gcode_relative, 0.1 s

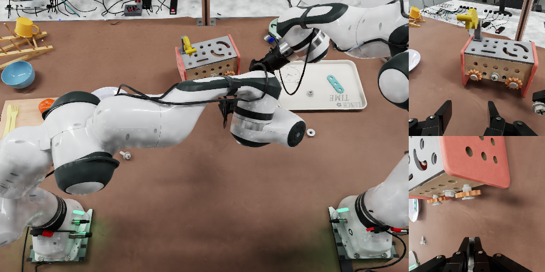R 509 -162 139, -8 66 -74, 11 -74 -67, 10. L 363 -69 227, 71 42 -57, 51 -86 0, 52. Camera -188 -2 1049, 44 2 -90, -1 -100 -2

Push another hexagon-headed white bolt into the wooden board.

T1 G91 G1 X-5.6 Y8.3 Z3.9 A1.8 B0.0 C0.3 S0.3
T2 G91 G1 X0.0 Y0.0 Z0.0 A0.0 B0.0 C0.0 S51.8
